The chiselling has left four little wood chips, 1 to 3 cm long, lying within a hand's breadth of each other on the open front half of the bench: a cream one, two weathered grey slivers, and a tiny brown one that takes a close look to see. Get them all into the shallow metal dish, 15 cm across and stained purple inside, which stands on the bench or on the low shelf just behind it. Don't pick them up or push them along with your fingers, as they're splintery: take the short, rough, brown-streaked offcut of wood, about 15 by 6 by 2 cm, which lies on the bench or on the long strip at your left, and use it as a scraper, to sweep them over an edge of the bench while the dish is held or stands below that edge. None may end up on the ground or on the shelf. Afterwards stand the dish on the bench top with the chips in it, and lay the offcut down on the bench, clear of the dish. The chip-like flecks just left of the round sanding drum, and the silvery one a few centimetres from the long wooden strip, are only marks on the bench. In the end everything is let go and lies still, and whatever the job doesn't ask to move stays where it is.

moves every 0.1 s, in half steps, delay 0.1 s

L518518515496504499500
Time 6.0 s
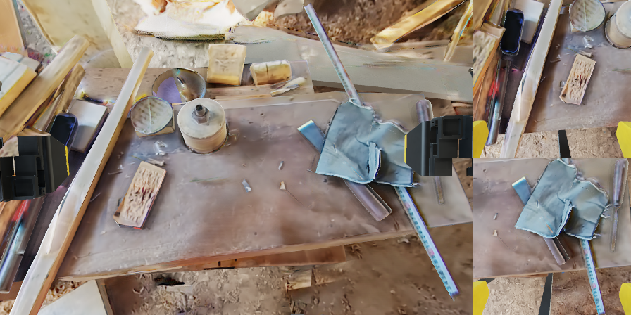C566 R571590294497590543600502503094 L433588288498589546600500504094

L535538532490510498500
L539542537490510498500
L530544550492502499500
L526538561
L525538569500492500500
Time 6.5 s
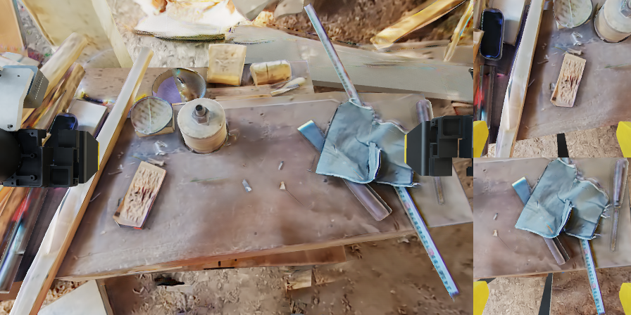C566 R571590294497590543600502503094 L440594294502591542600499497094

L525540569500490500500
L526540567500490502500
L525538569500490502500
L527540571500490502500
L527536573502490500500
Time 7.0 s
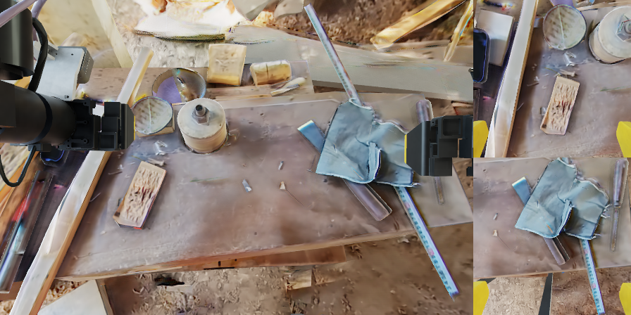C566 R571590294497590543600502503094 L447605310501591541600500498094

L526530575504492501500
L515510555506492501500
L517502559510492502500
L523500571512494500500
L530508586512494500500
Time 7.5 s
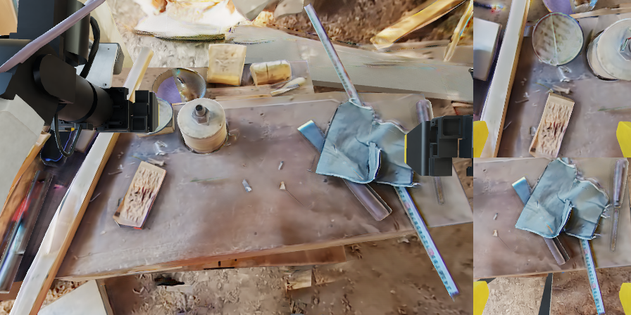C566 R571590294497590543600502503094 L452612321500592540600501500094

L520506562508494499500
L520506562508494501500
L523502571512494500500
L530508586514496500500
L522508562508496499500
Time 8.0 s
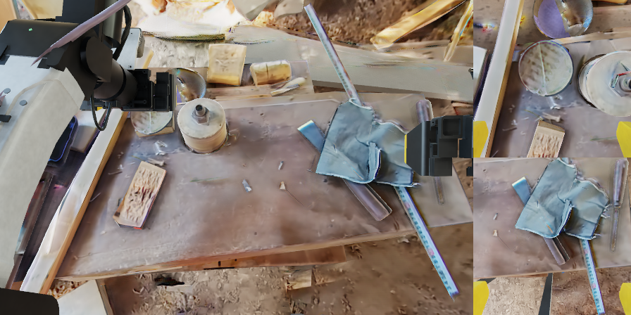C566 R571590294497590543600502503094 L458618334499591542600501500094

L522510562508494501500
L525506573510494500500
L531514584510494500500
L531530582508496499495
L528540578506494499495
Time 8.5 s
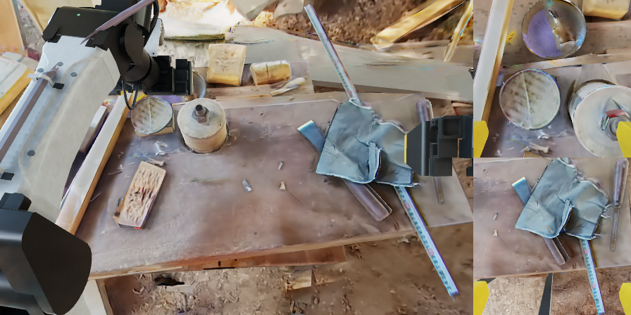C566 R571590294497590543600502503094 L463626346499591542600501501092

L525538571506494499500
L524544563507496495484
L523548556505498493484
L521540546504498490492
L523536544506500487472
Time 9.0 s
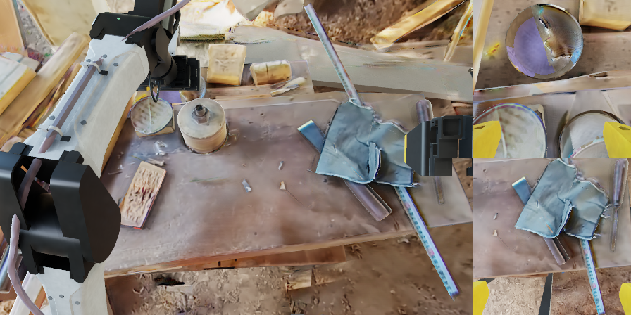C566 R571590294497590543600502503094 L467637355499591541600500502074

L523526542510502486472
L524518538510502486487
L522520528506502487500
L519526521504502488500
L515526519502502490500
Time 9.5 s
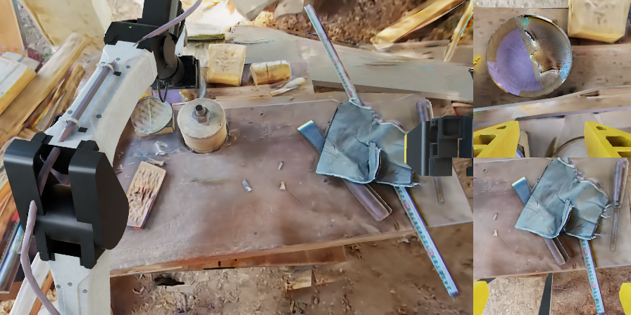C566 R571590294497590543600502503094 L470643362506589545600493500047

L514524516502500490488
L514526514502500490488
L514524516502502490494
L512526512501502492500
L511526510499502494500
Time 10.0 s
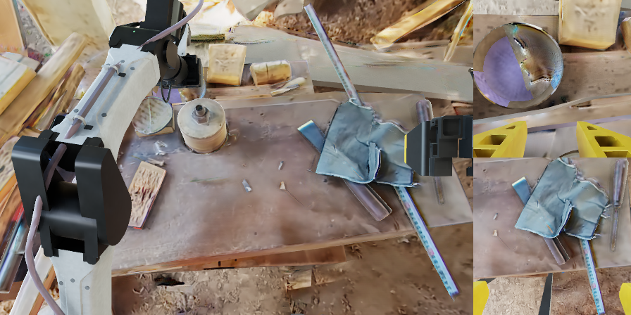C566 R571590294497590543600502503094 L473645364510587548599489498035

L507522505
L506518503
L503514505
L503512505
L503510505
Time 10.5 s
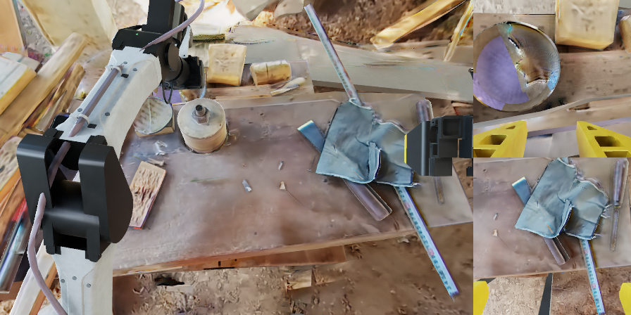C566 R571590294497590543600502503094 L473647364512588546599488497035

L501502506
L501494506
L501490506
L499490506
L499490506
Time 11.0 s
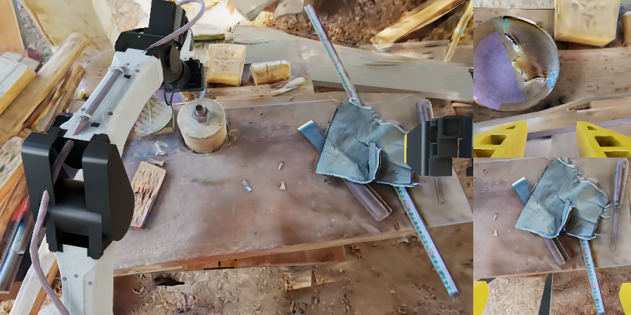C566 R571590294497590543600502503094 L474649364512588546599487498035

L499492504
L499492504
L500496502
L500496502
hold
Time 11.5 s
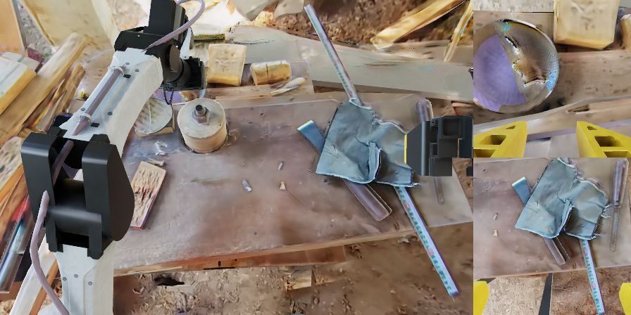C566 R571590294497590543600502503094 L474648365512588546599487498035

hold
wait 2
L502528512500498498500
L506554525498496498500
L505556521
L506566525496496497500
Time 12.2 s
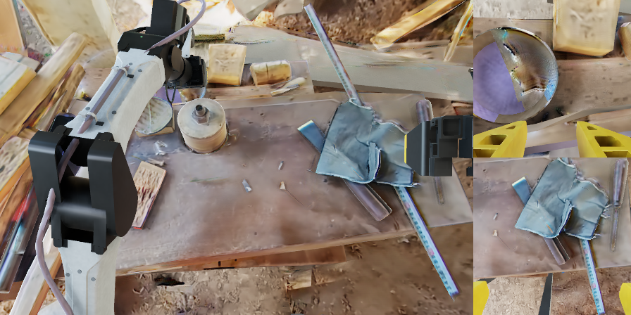C566 R571590294497590543600502503094 L474651368513587548599486499035

L510558538503494494500
L512544540507494495500
L510556536503494494500
L510560536503494494500
L510548528503496496500
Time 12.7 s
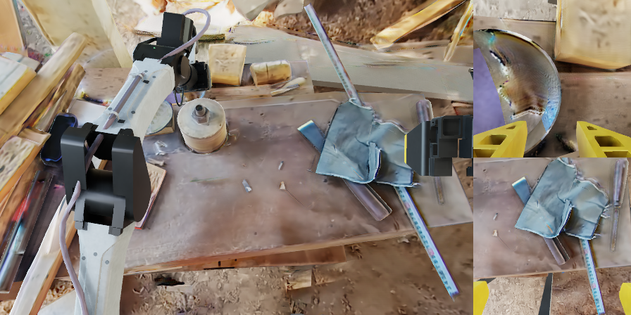C566 R571590294497590543600502503094 L476664377513585551599483502035

L509548518
L509540518
L509538518502500498500
L507534509
L506534503
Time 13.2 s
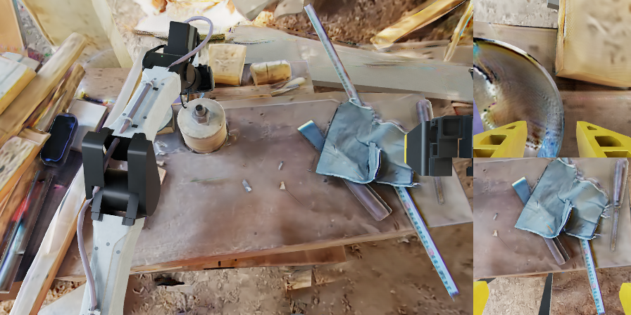C566 R571590294497590543600502503094 L476673380513585552598482503035

L508526501
L508524501
L506520501
L508522501
L508522501
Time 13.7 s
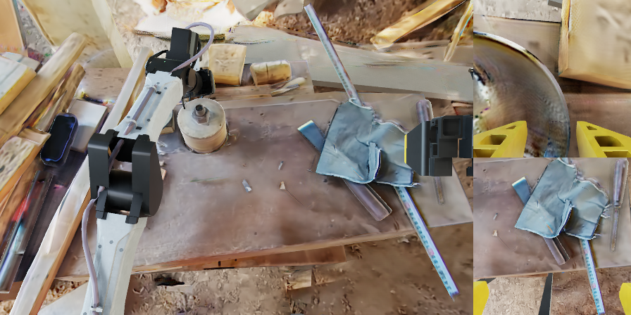C566 R571590294497590543600502503094 L476676381513585552598482504035

L508520501
L508520499
L508516499
L508512499
L506510499
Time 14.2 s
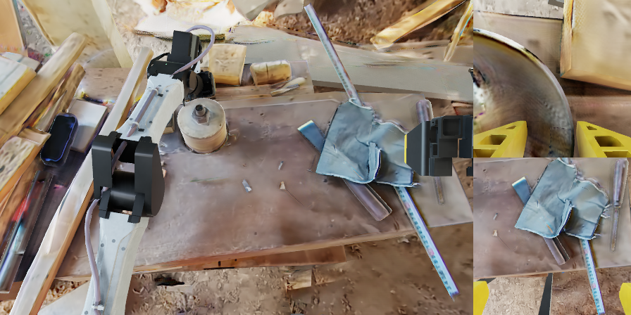C566 R571590294497590543600502503094 L476678382513585552598482504035

L507508497
L507508497
L507510497
L505510497
L503508496
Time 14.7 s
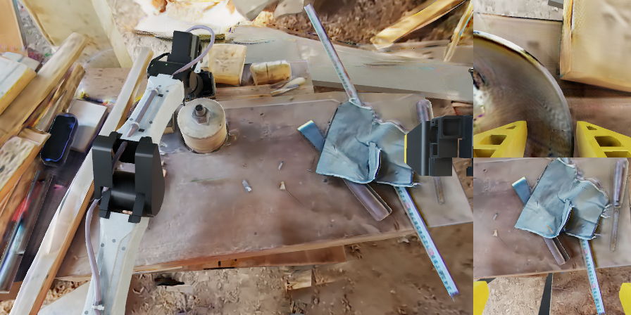C566 R571590294497590543600502503094 L477679382513585552598482504035

L502504498
hold
hold
L500504502
L501508504
L502508502498500500494
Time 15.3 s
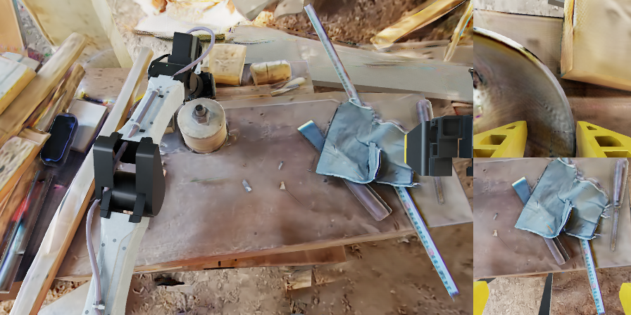C566 R571590294497590543600502503094 L477680382514584552598482503035

L500506498496500499494
L500502500498500500488
L500502498498500500488
L499506496498500502488
L499510494496500501489
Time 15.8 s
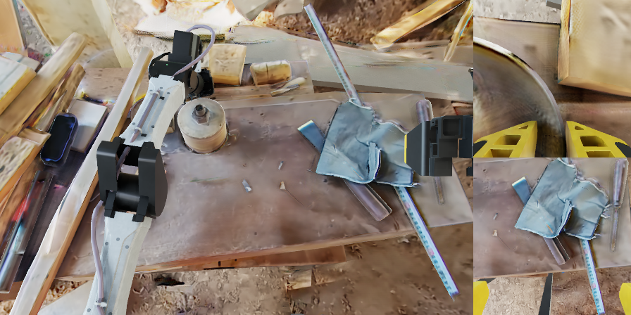C566 R571590294497590543600502503094 L477679383514584552598481503019

L497512491496500501491
L497514493496500501491
L499520492496500501492
L502518490496500499504
L502518490
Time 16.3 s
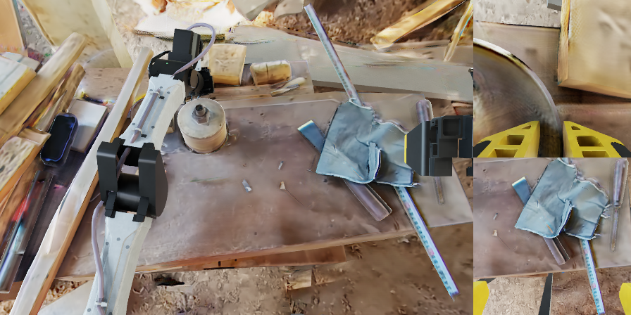C566 R571590294497590543600502503094 L477678384512584554599483503016

L503506484492500497500
L503492480493502495500
L505472483495502495500
L506454487499500494500
L509436493505500495500
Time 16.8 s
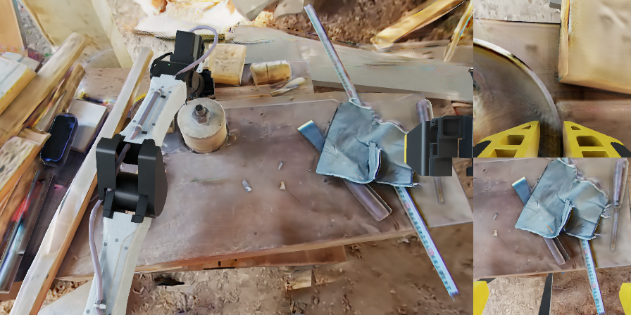C566 R571590294497590543600502503094 L477678382512584552599485502016

L515416496509500495500
L515402505514498498500
L512386514520498501500
L511376520524496504500
L513368522525496506504
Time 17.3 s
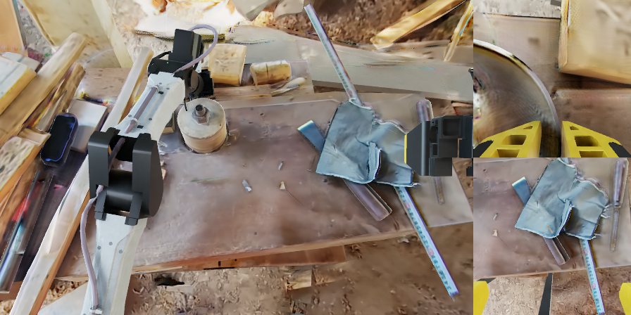C566 R571590294497590543600502503094 L477675380511585552599486503013

L511370522525498506500
L509374522526498504504
L502384523524498502504
L496396522520496503504
L495406519518496503504
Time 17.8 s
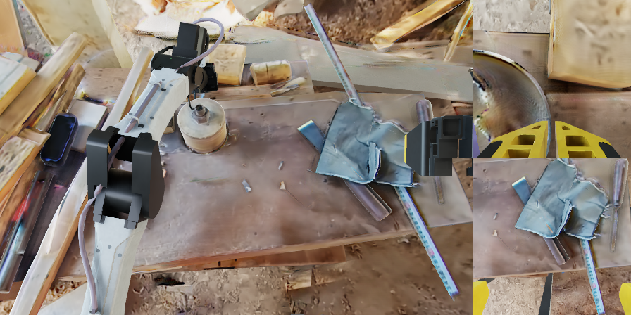C566 R571590294497590543600502503094 L479669380509583555599488502002

L500500500500500500504
L500500500
hold
L500494502
L499488504
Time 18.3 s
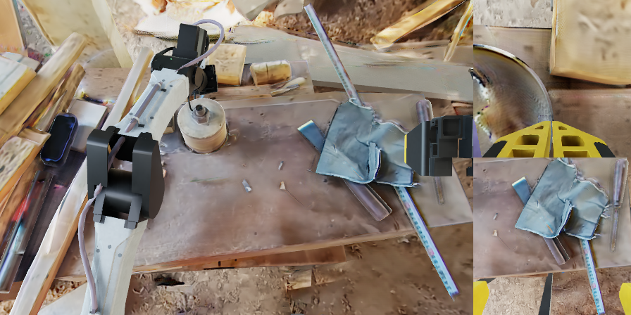C566 R571590294497590543600502503094 L479670380509584554599488502000

L499488506
L499486504
L499484504
L499484506
L499484504
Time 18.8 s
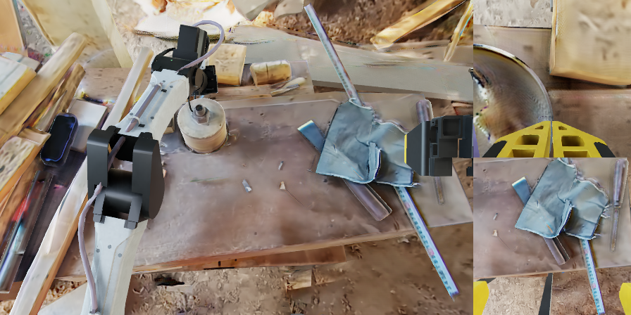C566 R571590294497590543600502503094 L479671380509584554599488502000

L499484504
L499484504
L495488507502498498514
L492492513502498498509
L494502513499498494523
L496512513497498491518
L494538509493498491515
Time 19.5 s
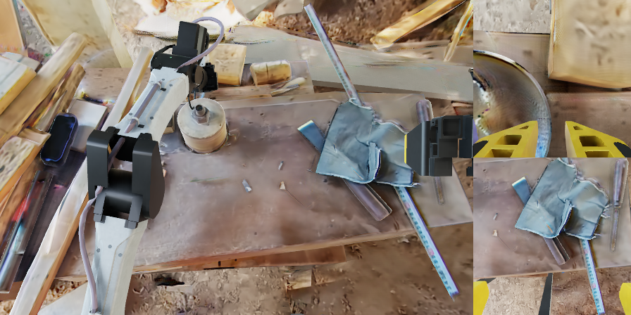C566 R571590294497590543600502503094 L480668381510582556599487502028

L491558503489498490506
L487562496489498494500
L485552493490498496500
L476532496493496505500
L466526496496494512500
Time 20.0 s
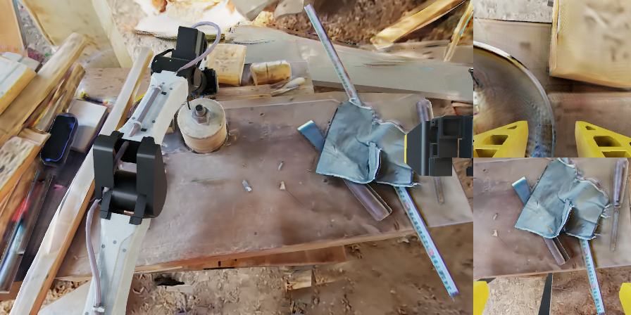C566 R571590294497590543600502503094 L479675380512585551599485503034

L457524501499494516500
L451524500500492522500
L447522499500492526495
L447516501501492529495
L457510501500494522500
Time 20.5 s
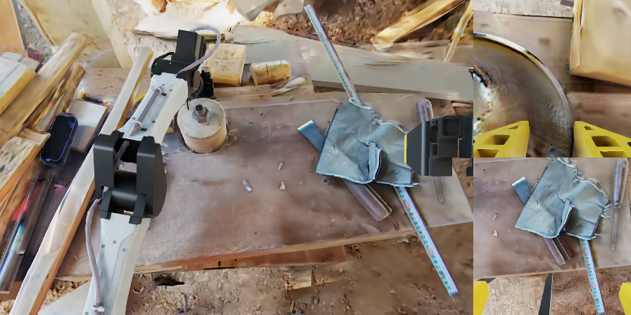C566 R571590294497590543600502503094 L474677381503586552600493506031

L460512499501494520500
L462512500501494520500
L460512499501494520500
L467506501499496516500
L467508501499496516500
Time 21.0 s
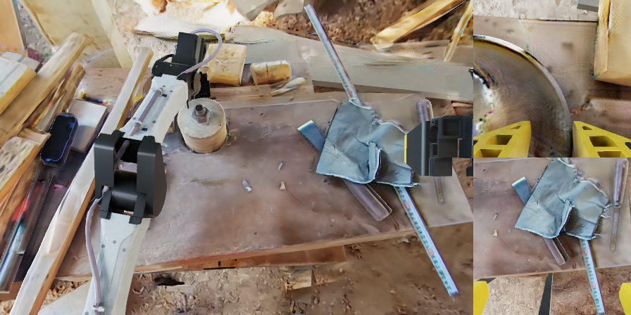C566 R571590294497590543600502503094 L470678381494584553600502509030

L467508503501494516500
L469508503502494514500
L471510503502496512500
L475512502500496512500
L478514498498498510500
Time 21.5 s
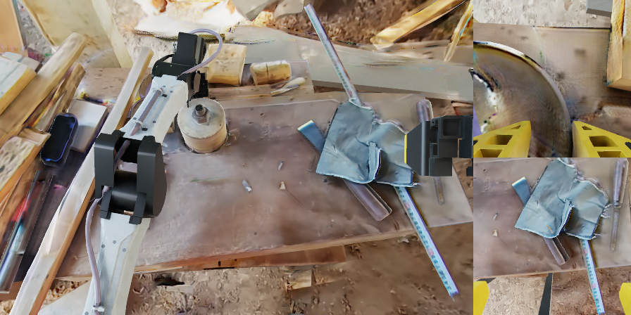C566 R571590294497590543600502503094 L468678382488583555599507511030

L480514497497498508500
L482514497497498508500
L482514497497498506500
L482514497497498506500
L484514497497498506500
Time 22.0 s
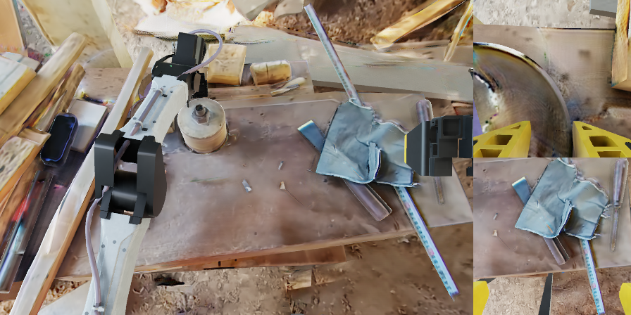C566 R571590294497590543600502503094 L467677382486582555599509511030

L486514498
L490512498
L496506501
hold
hold
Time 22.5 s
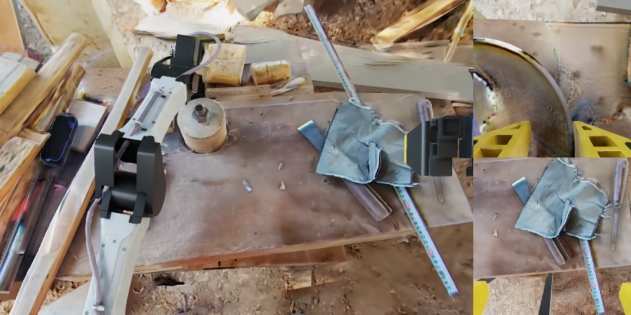C566 R571590294497590543600502503094 L465679382484583554599512512030

hold
L504498501
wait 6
L504498501500500498495
L504496503500500498495
L499496504502502500492
L497500508502504500492
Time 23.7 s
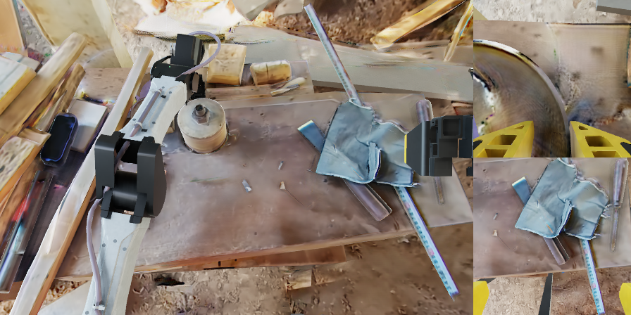C566 R571590294497590543600502503094 L465679382484583554599512512022

L494502511504506503492
L491500517506508503492
L489500520505510505493
L486498522507512505495
L490502513504508503495
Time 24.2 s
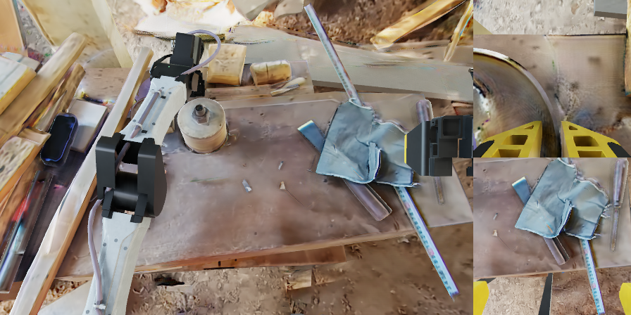C566 R571590294497590543600502503094 L464678385484580557599514508012

L490510509502508502495
L493514507500510502495
L492514509502510502495
L493518507500508500506
L496526499496506497517
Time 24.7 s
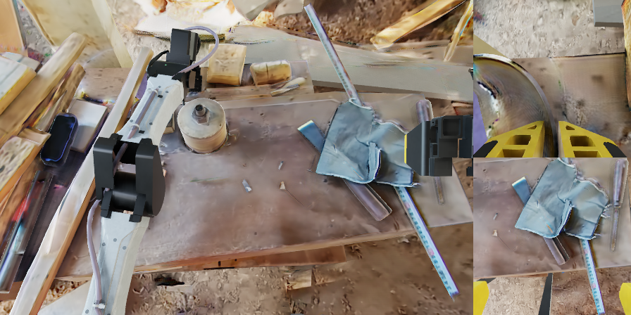C566 R571590294497590543600502503094 L463675389484576562598519503009

L499528496495504495517
L499522496497502495510
L498506500
L498500500
hold
